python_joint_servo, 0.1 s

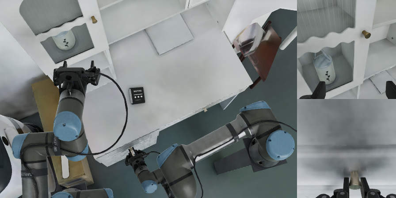R joints 12 -188 -78 -4 39 91, 223 143 -143, 78 14 -61, 18 -98 0, 20. L joints -101 -63 -109 -42 88 2, 436 227 849, 82 -21 -53, -26 -97 0, 88. Camera -47 116 2037, 24 -7 -97, -27 -96 0
right.servo_j([0.209, -3.279, -1.368, -0.075, 0.687, 1.593])
right.gripper.move(0.020)
left.servo_j([-1.758, -1.097, -1.895, -0.733, 1.530, 0.036])
left.gripper.move(0.088)

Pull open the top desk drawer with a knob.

right.servo_j([0.240, -3.267, -1.388, -0.107, 0.689, 1.642])
right.gripper.move(0.005)
left.gripper.move(0.087)
